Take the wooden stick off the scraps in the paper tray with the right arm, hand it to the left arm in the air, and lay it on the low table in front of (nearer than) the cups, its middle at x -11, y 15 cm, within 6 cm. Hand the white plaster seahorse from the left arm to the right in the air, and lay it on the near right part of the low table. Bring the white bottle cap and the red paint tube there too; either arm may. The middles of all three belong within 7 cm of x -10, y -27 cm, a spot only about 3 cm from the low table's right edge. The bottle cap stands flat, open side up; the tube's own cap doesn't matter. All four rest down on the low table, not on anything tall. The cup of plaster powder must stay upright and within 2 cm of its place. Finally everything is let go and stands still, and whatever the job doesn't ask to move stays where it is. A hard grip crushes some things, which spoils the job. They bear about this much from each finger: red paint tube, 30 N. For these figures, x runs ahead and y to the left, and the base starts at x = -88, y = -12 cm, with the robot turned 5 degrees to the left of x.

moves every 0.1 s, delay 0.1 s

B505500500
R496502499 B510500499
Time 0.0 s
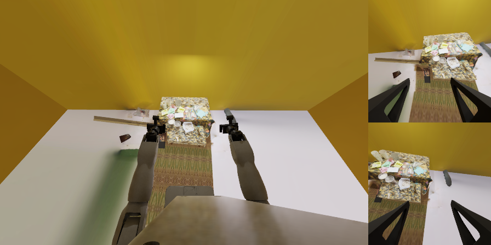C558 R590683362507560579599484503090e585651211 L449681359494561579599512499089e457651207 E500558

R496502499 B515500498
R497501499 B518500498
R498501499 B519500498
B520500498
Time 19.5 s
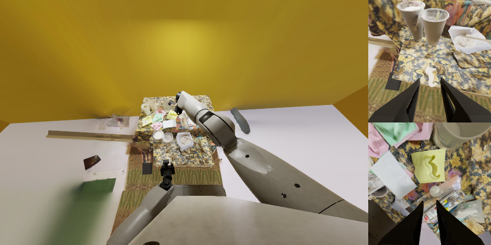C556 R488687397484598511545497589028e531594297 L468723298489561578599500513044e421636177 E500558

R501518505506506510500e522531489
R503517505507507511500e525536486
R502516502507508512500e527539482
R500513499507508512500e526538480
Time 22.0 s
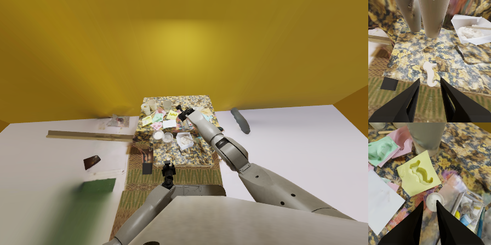C556 R490702399456578545570499571028e553623281 L468735298488562578599502513044e426640180 E500558

R499505500 L501507503
R500505500e503497504 L501507503
R500505500e503496504 L501507503
R501503503 L500507504
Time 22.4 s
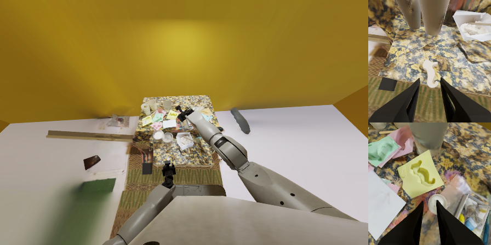C556 R489704398455578544570500572028e552622281 L468738299488562578599502513044e428640182 E500558

R503501504 L500504503
R501500502 L500501502
hold
hold
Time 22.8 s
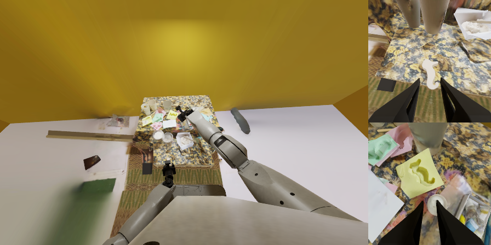C556 R490705399456578544570499572028e552621282 L468739299488561578599502513044e428641183 E500558

hold
R500499501501501500495 L500500501500500500495
R500499501501501500495 L501499501500500500495
R500500499500500500491 L500499500500500500491
R500501499500500500491 L500500500500500500491
R500500500500500500491 L500500500500500500491
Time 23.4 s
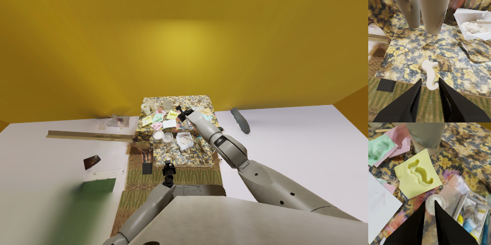C556 R490705400456578545571499571017e552621282 L468739300488561578599502513034e429641183 E500558

R500500500500500500493 L500500500500500500491
R500500500500500500495 L500499500500500500491
R500499499500500500495 L500499500500500500491
R499499499 L500500500500500500491
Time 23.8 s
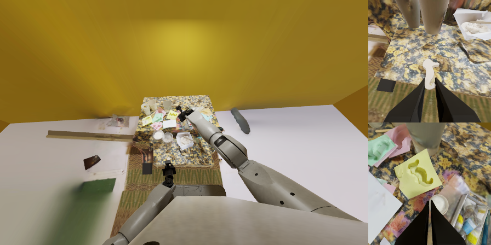C556 R490705400456578545570499571003e552621282 L468739300489561578599502513020e429641183 E500558

R500501500 L500500499500500500491
R500501499 L500500500500500500495
L500500500500500500495
R504481496500499500506 L500477500500500500495
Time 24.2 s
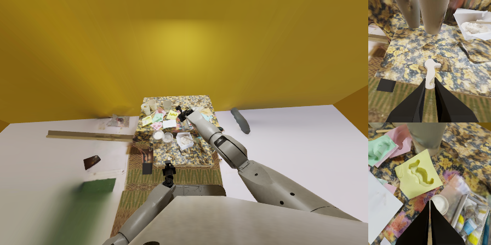C556 R490705399456578545570499571003e553622282 L468739300488561578599502513019e428641183 E500558

R507464492 L500454499500500500505
R516469484501496500500 L505452502501506500500
R530489476500495499500 L504469502500511500500
R532504474499496499500 L503483501499512501500
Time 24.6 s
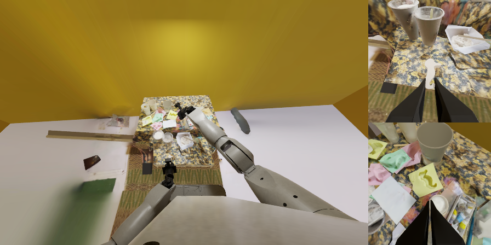C556 R490691396453576544567499574003e562627277 L471725300493561579600500509019e423638180 E500558

R531510470499496499500 L505487503500512501500
R528507469500494499500 L509490504501514501500
R523502473500494499500 L509493505501513501500
R525502475500495499500 L507493507501513501500
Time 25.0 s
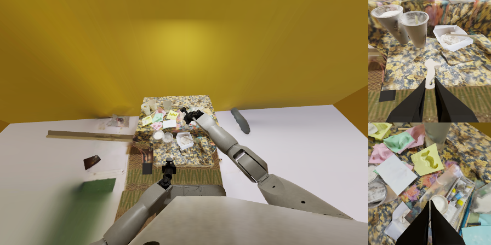C556 R502695385451578540562499578003e577633269 L475722300507561579600501491019e414635182 E500558

R527500474500495499500 L507494507500513501500
R523500474500494500500 L507494508501512501500
R527506473500495499500 L508494507501513500500
R528509472500495499500 L509495506500514500500
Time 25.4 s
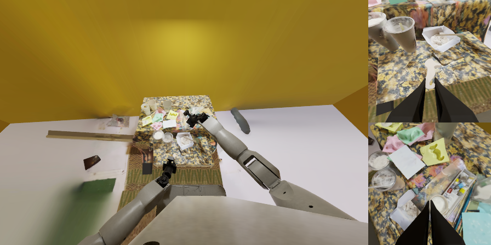C556 R509693376448577537556498583003e589635262 L479720302521561576596501473019e409633187 E500558

R526510472499495499500 L506496506500512501500
R525511473500495500500 L505495508501512501500
R525511474500495500500 L508495508501514501500
R522510475500495500500e528496485 L508496506501513501500
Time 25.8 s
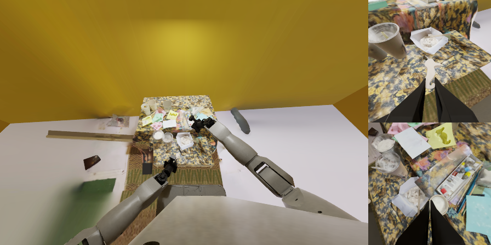C556 R519697364446577533550498587003e602635254 L485719304537561570588500453019e404632193 E500558

R523515474500495499500 L505496507501512501500
R525517474500495499500 L507496507500513501500
R522516476500496500500 L507497507500512501500
R522518476499496500500 L506496509501512501500
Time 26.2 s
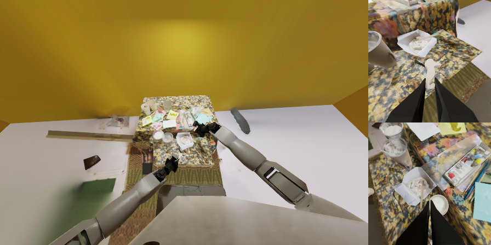C556 R526702356445578530545497589003e610635249 L489718304548561563580500440019e401631199 E500558

R521520474499495500500 L507496508501513501500
R520518476499495499500 L507496507501512501500
R521519476500496499500 L506495508501512501500
R523519476500496499500 L508495507501514501500
